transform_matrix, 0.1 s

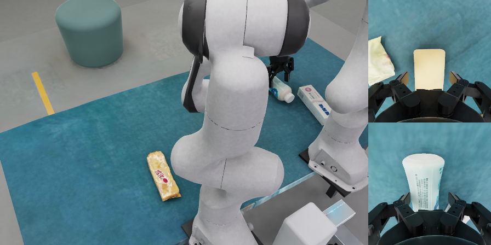R 359 -342 49, -30 1 -95, -6 -100 0, 79. L 269 33 57, 0 -1 -100, -69 72 -1, 85. Camera -314 567 955, 57 -37 -74, -54 -84 0
right matrix: 0.952 -0.058 -0.300 0.359 -0.056 -0.998 0.013 -0.342 -0.300 0.004 -0.954 0.049; gripper: 0.079
left matrix: -0.723 -0.691 0.003 0.269 -0.691 0.723 -0.011 0.033 0.005 -0.010 -1.000 0.057; gripper: 0.085

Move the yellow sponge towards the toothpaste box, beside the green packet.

right matrix: 0.982 -0.057 -0.179 0.335 -0.056 -0.998 0.014 -0.365 -0.180 -0.004 -0.984 0.101; gripper: 0.085
left matrix: -0.725 -0.689 0.000 0.270 -0.689 0.725 -0.003 0.034 0.002 -0.002 -1.000 0.023
